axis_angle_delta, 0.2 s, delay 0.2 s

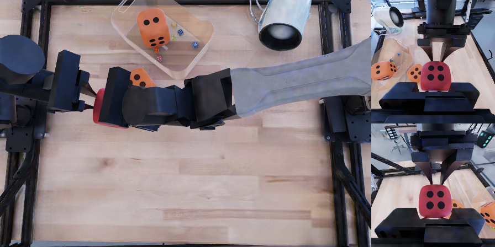R -23 119 152, 15 76 -63, 98 -20 0, 24. L 5 215 168, -10 -66 -75, -99 16 0, 25. Camera -118 1 695, 12 1 -99, -3 -100 -1

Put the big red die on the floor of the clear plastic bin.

right position: 5.5 -2.3 5.6; rotation: 0.35 -0.07 0.93 11.2; gripper: 2.5
left position: 3.5 -5.1 4.3; rotation: -0.62 -0.01 0.79 9.3; gripper: 2.5
